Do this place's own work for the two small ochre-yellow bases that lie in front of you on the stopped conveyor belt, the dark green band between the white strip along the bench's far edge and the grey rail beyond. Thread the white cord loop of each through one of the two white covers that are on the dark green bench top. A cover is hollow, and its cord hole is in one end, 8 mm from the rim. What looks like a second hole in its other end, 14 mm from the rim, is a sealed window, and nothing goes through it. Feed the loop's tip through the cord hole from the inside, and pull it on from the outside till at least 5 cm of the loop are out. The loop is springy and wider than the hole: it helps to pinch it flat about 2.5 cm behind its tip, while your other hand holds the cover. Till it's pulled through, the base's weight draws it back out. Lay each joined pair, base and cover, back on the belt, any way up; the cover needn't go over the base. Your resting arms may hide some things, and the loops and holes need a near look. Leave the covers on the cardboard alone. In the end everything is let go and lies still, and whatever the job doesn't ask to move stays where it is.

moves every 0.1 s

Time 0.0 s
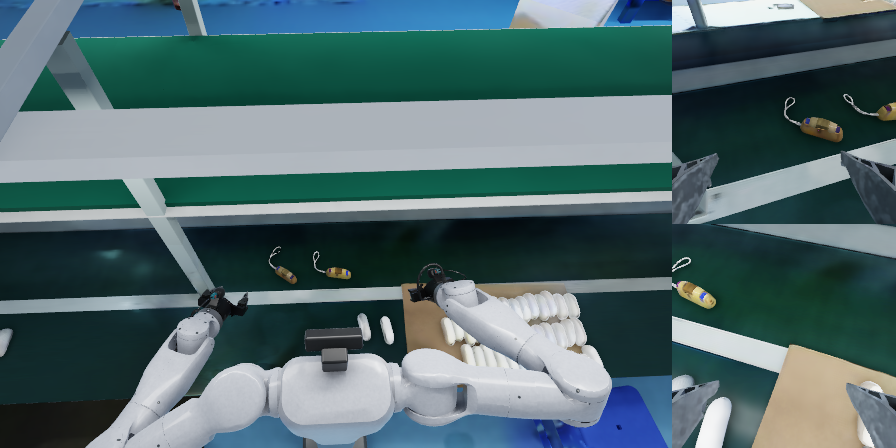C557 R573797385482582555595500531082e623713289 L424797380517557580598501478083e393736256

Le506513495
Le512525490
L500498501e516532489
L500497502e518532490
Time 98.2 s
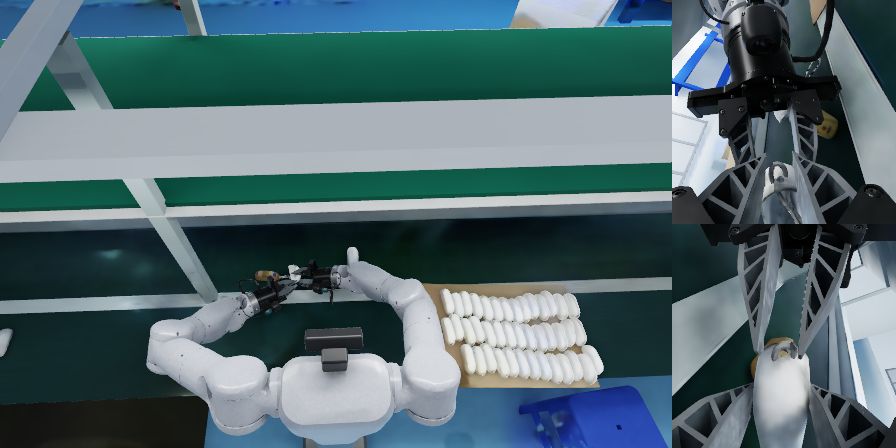C557 R464833411406530517479412542030e556759354 L469829404581520555506590458010e400753323

L501499501501500500484
L501499501
L502499501
hold
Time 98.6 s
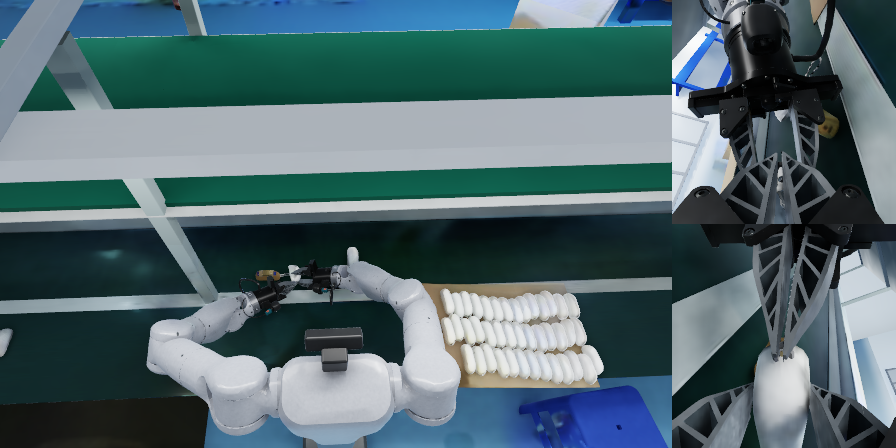C557 R464833411406530517479412542030e556759354 L469829404581520555506591458003e400753323

hold
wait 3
L501498496
L501496492
L502495488
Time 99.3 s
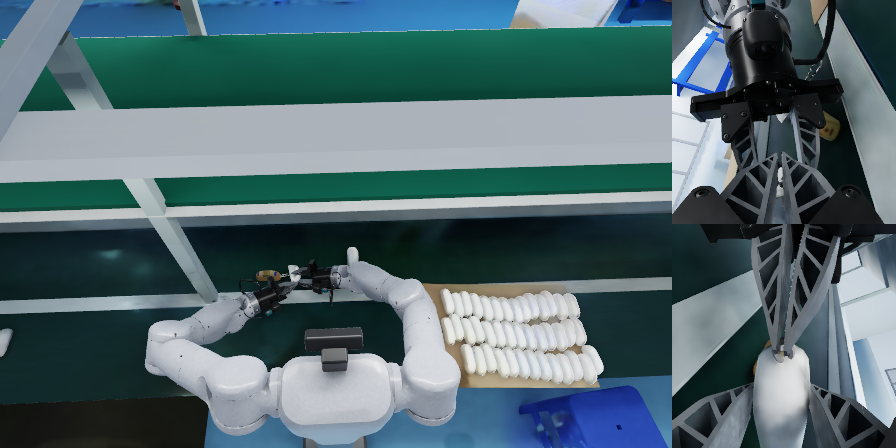C557 R464833411406530517480412542030e556759354 L470828403581520556506591459002e399752322

L502495488
L502495488
L500496488
L500496488
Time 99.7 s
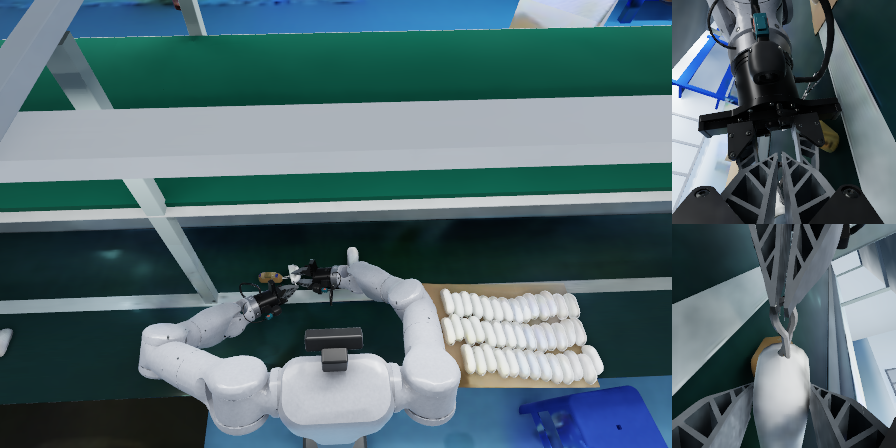C557 R464833411406530517479412542030e556759354 L471825399581519555507591459002e397750320

L500496488
L501496488
L500496489
L500498493
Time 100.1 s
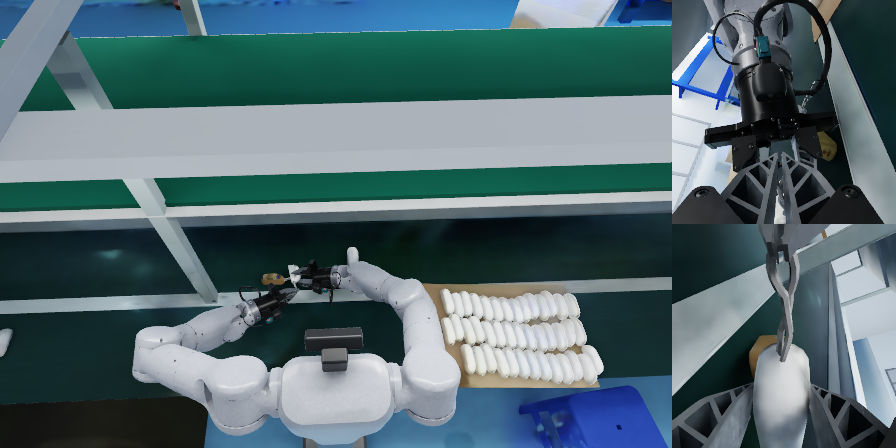C557 R464833411406530517479412542030e556759354 L472823395581519555507591459002e395748317

L499498493
L500498492
L500498492
L500499495
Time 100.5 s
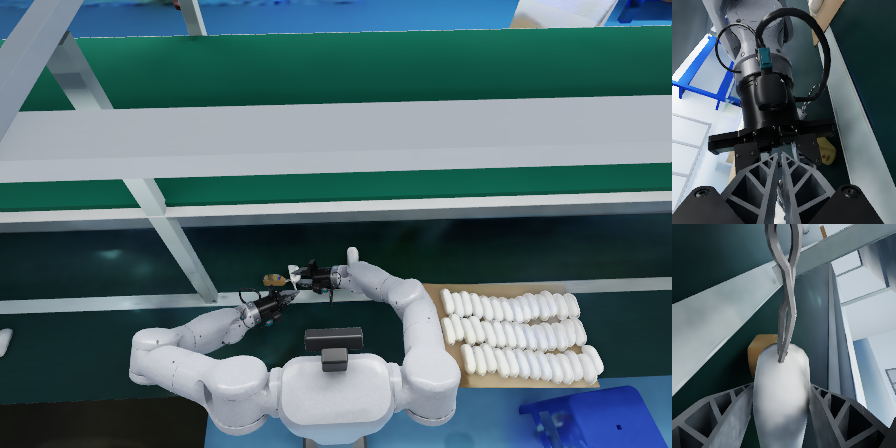C557 R464833411406530517479412542030e556759354 L472822393581519555507591459002e394747316

L499499495
L499499494
L500499493
L500499494
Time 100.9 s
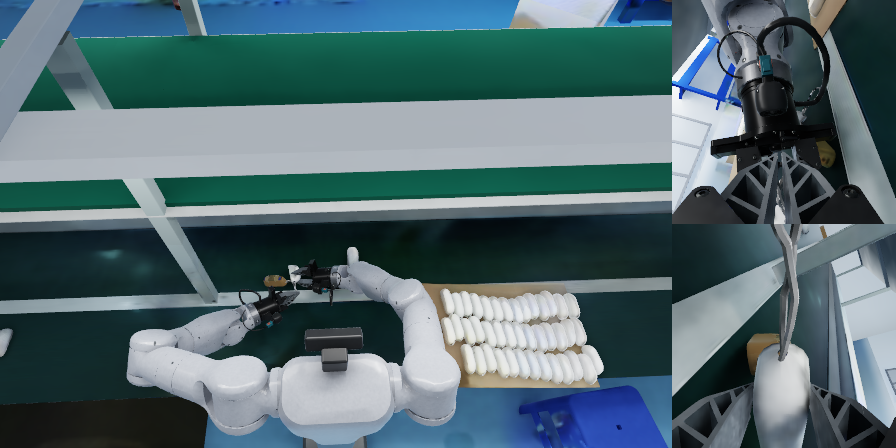C557 R464833411406530517479412542030e556759354 L472821391581519555507591459002e393747315

L499500496
L499501497
L499501498
L499501498
L499501498
L499501498
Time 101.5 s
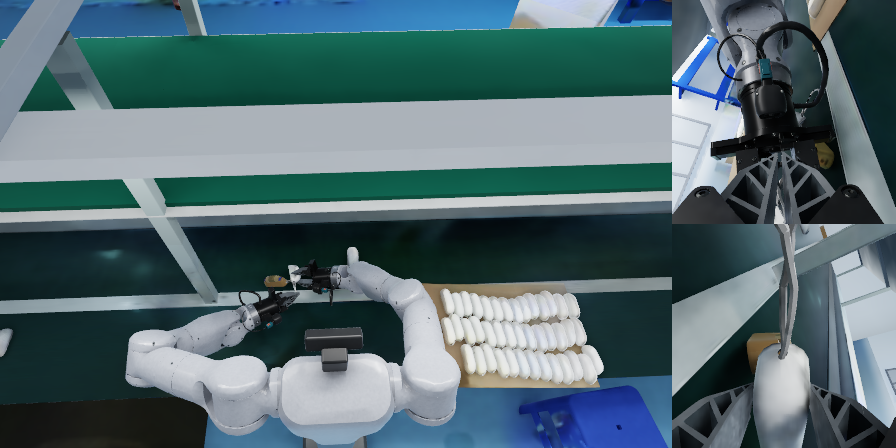C557 R464833411406530517479412542030e557759354 L472821390581519555506591459002e393746314

hold
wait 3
R500499504503502496490 L497500503499501503499
R500498509505503491490 L494501507499502506499
R500494510506502489490 L492498510501502507499
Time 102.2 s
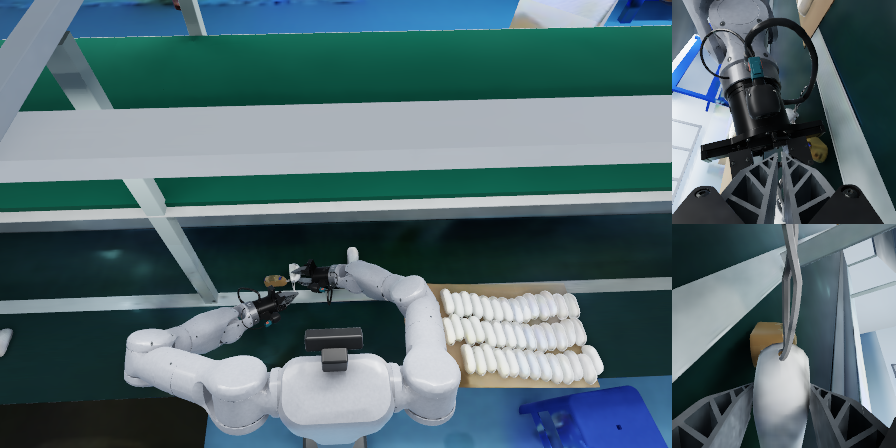C557 R464834413410538521472412538030e558756356 L471822391581525553500591457002e392745315

R500493511506502488490 L492499510501502508499
R500494511505502488490 L492500511501502508499
R500494511505502489490 L492499512501503507499
R500496511506502489490 L492501512501503507499
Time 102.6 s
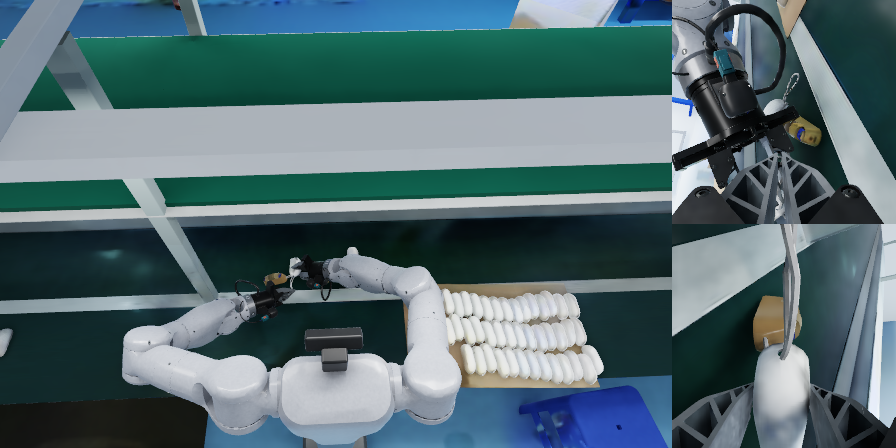C557 R465833418419551528458415533030e560749359 L468823395580534550488590458002e392742315

R499497510506501488490 L492502513501502507499
R498498510505500488490 L494503512501502507499
R497498510505500488490 L494504512501503507499
R497500510505501488490 L495505512501503507499
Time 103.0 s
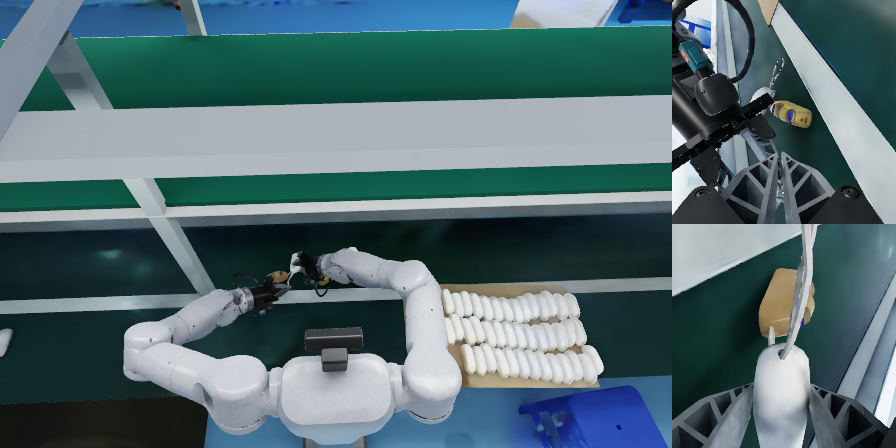C557 R465834423430563534444422528030e557744361 L464825399577543547476588459002e392741317

R496501509505500488490 L495507512501502507499
R497502508504500488490 L495508511501502507499
R497503509504500488490 L494509511501503508499
R497501506503500493490 L497505508501502505499
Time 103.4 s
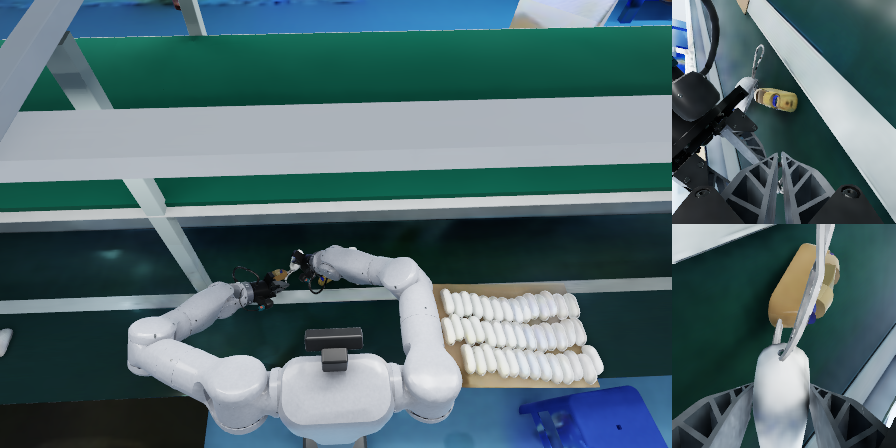C557 R465835426441572538432431524030e551742362 L462829403574550545466586461002e394741320

R497501505503500492490 L498505507501502504499
R499505506503500489490 L496510507500502506499
R496501505502499493490 L497507506500501504499
R497502505502499492490 L498507506501502504499
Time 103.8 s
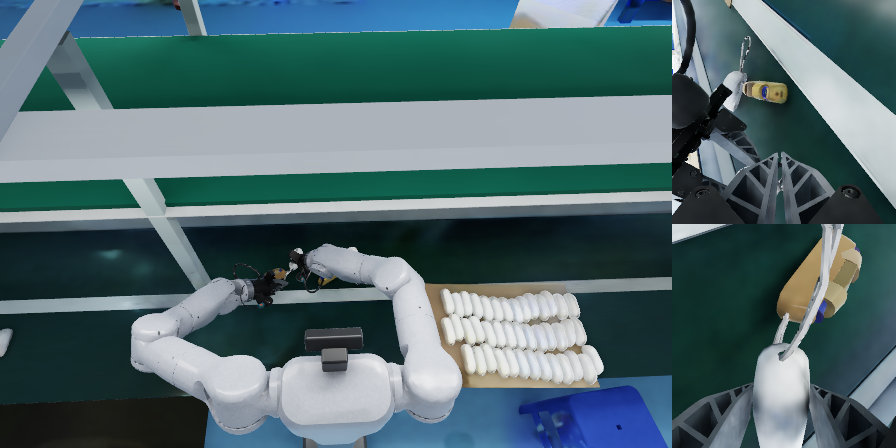C557 R465837428451577540423440522030e545741362 L460831405571554544460583462002e395742323

R500505507503500489490 L497510507501502506499
R497503505502500493490 L498508505500502505499
R497504504501499494490 L498508505501502505499
R500508504501499493490 L496511507501502506499e505507504
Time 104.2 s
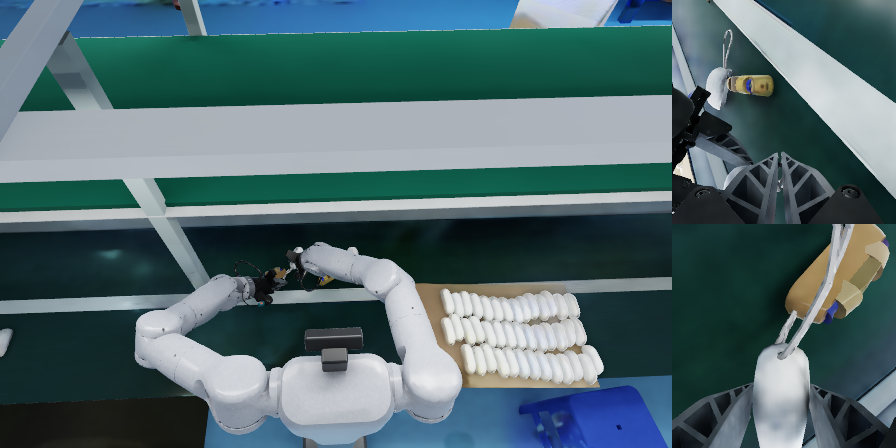C557 R465839430460581542417448520030e539742361 L459835407568560543452580465002e397742325

R499505503501500495490 L498509505500501504499e504506502
R499507502 L500508503
R498509502 L501510502
R499512501 L501511501
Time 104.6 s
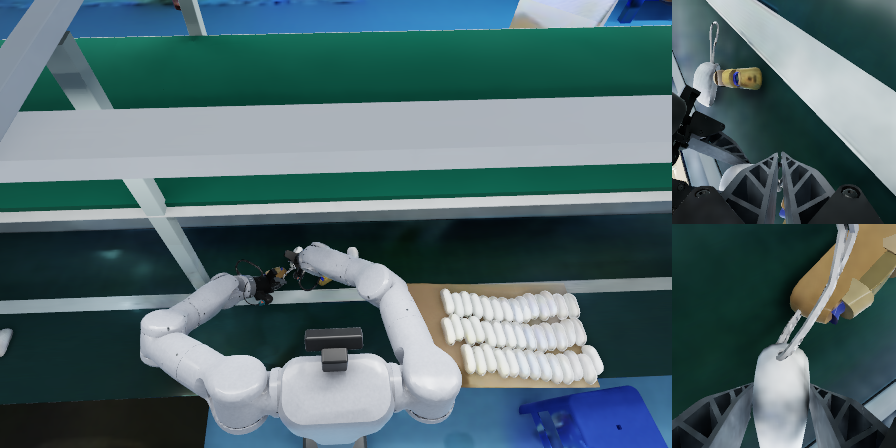C557 R465842432462582543415451520030e535745359 L458838409567561542450579465002e398745326

R499512500 L501512500
R499510499 L501511499
R499507499 L501509498
R499504499500500501516 L501505498500500500527
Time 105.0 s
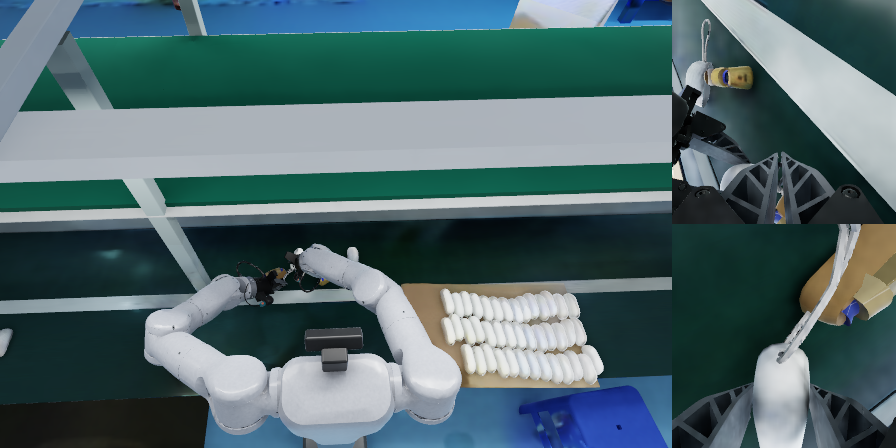C557 R465845432462582543415451520032e532748357 L458841409567561542450579465006e400746327

R499502498500500501516 L501503499500500500527
R499501498500499500512 L501502499500500500519
R500500499
hold
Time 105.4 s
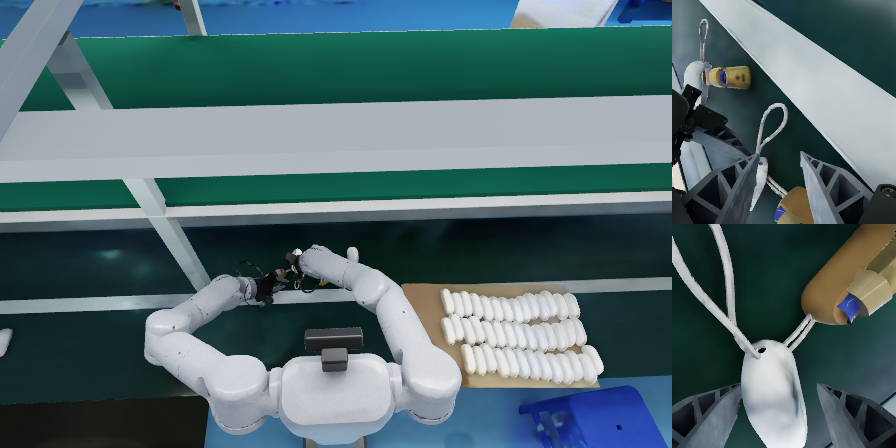C557 R465845432462582543415450520045e533748357 L458841409567561543450579465028e400747327

hold
hold
R502495498500500500505 L498496497
R503490497500500500505 L495491494
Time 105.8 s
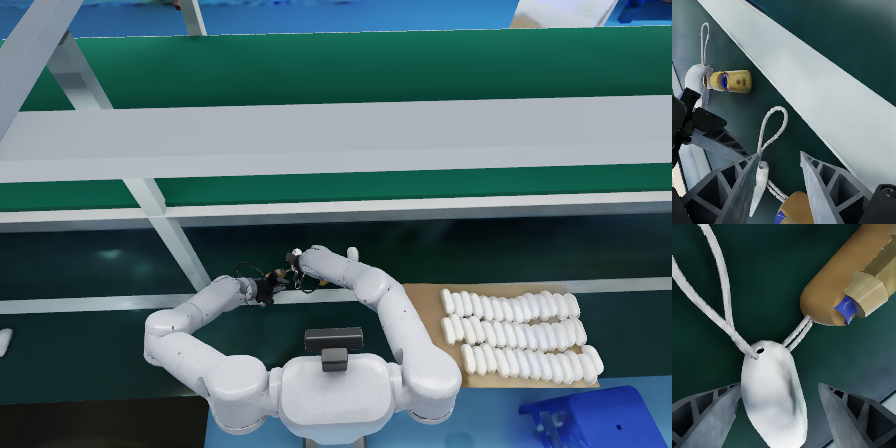C557 R465844431462582543415450519048e534747358 L459841408567561542450579465028e399746326

R505487497 L491488493
R505486498 L491487494
R505486497 L492488494
R505488498 L492489495
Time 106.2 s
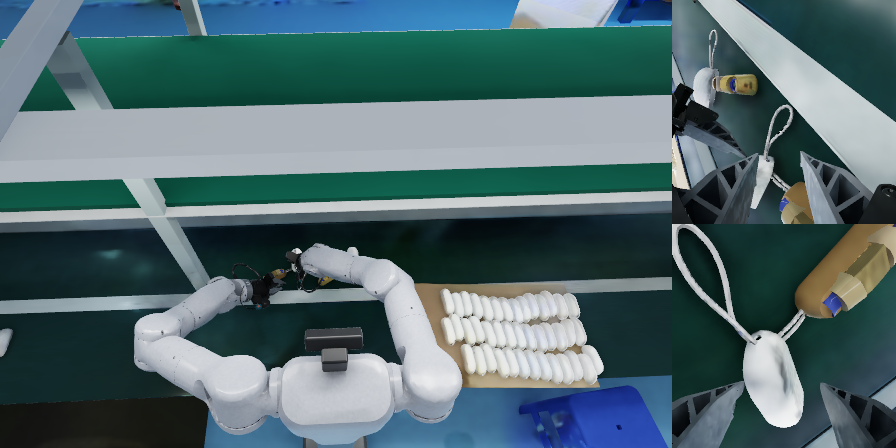C557 R467839429462582543415450519049e539741361 L456837405567561542450579465028e395743323

R504487500 L493488495500500500512
R504486501 L494487495500500500512
R503485501 L495486495500500500507
R503485501 L495485495
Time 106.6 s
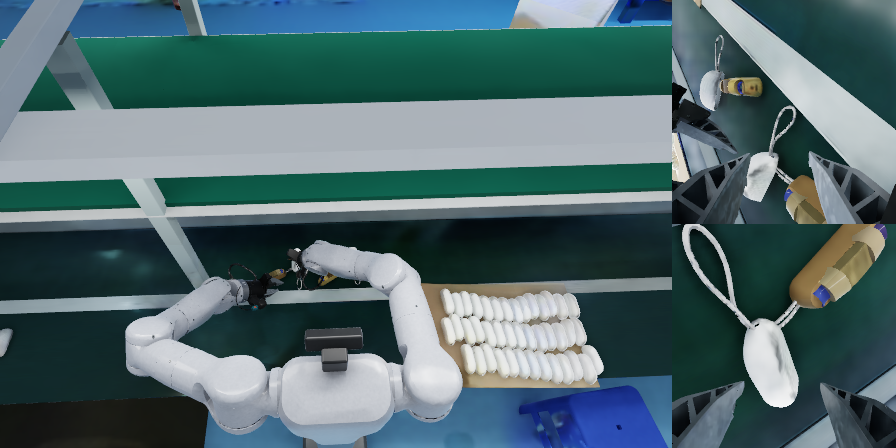C557 R468834429462582543415451519049e543736363 L454832402567561542450579465039e393740319

R503485501 L495484495
R502486502 L495485496
R503487501 L495485497
R503486501 L495484496
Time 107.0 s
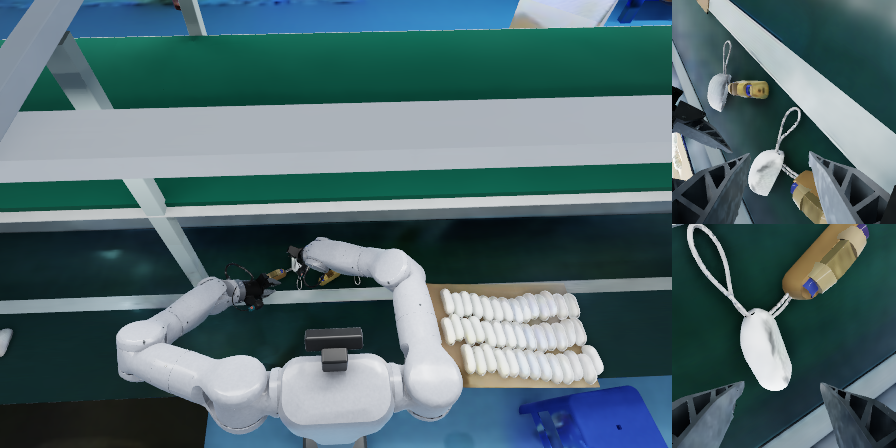C557 R469829429462582542415451519049e545732364 L452827400567561542450579465039e390737315

R503485501 L495484496
R503485501 L495484496
R503485501 L495484496
R503487501 L496485497
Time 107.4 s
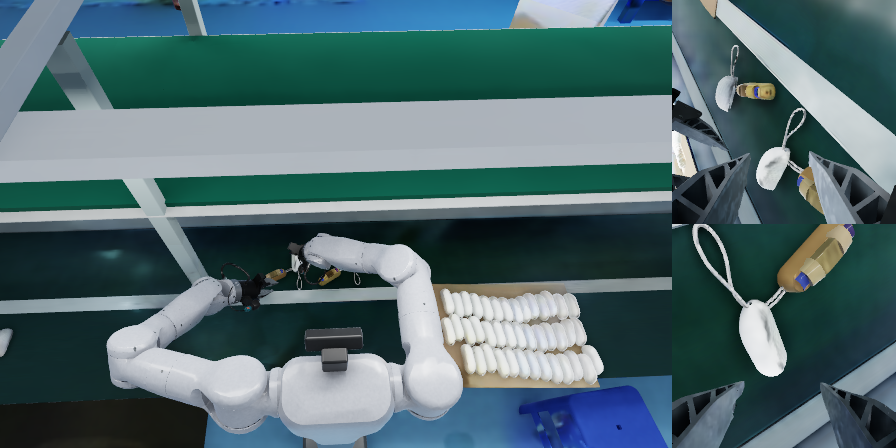C557 R470824429462582543415451519049e548728364 L451822397567561542450579465039e388734312

R501492501 L497490499
R500497501 L499495501
L499497501
L500497501
L500497501
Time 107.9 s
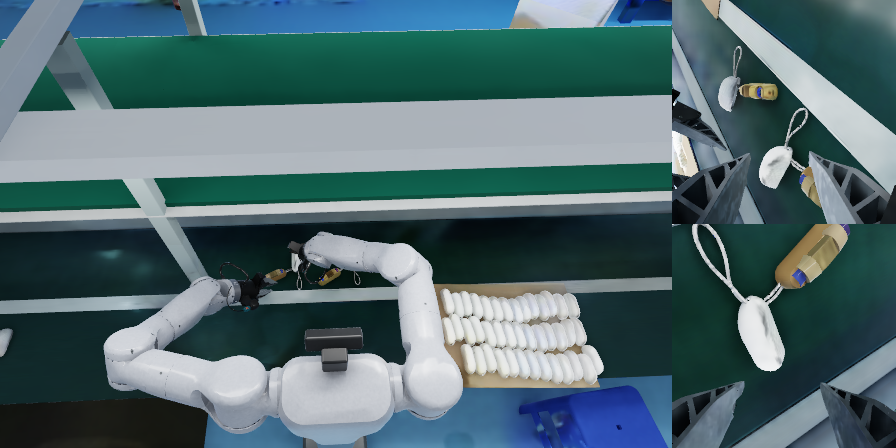C557 R471823430462582543415450519049e548727365 L451821397567561542450579465039e388733310

L499497502
L499498501
hold
hold
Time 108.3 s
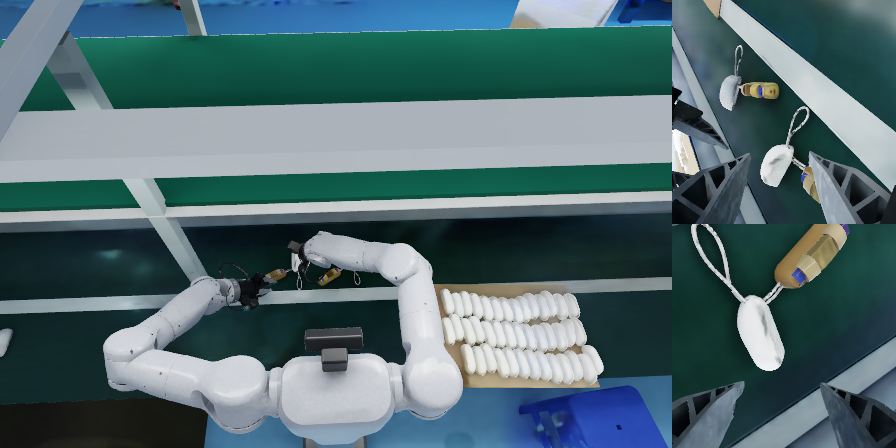C557 R471822430462582543415450520049e548727365 L450820397567561542450579465039e388733310

hold
hold
hold
hold
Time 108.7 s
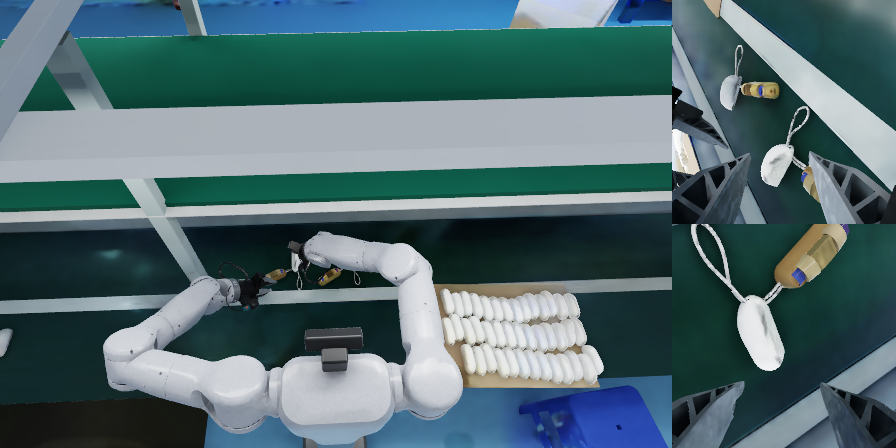C557 R471822430462582543415450520049e548727365 L450820397567561542450579465039e388733310

hold
hold
hold
hold
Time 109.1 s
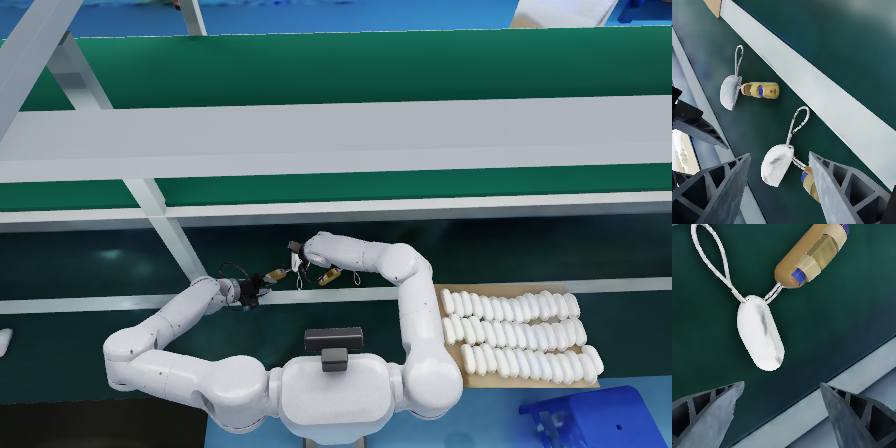C557 R471822430462582543415450520049e548727365 L450820397567561542450579465039e388733310

hold
hold
hold
hold
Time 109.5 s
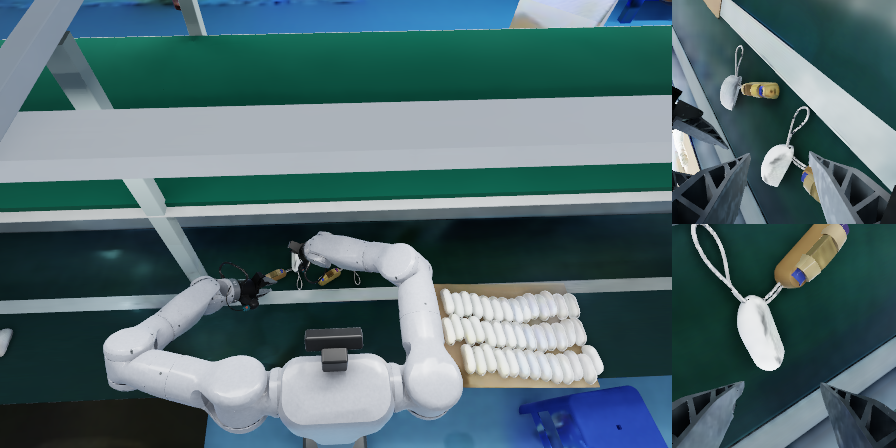C557 R471822430462582543415450520049e548727365 L450820397567561542450579465039e388733310

done
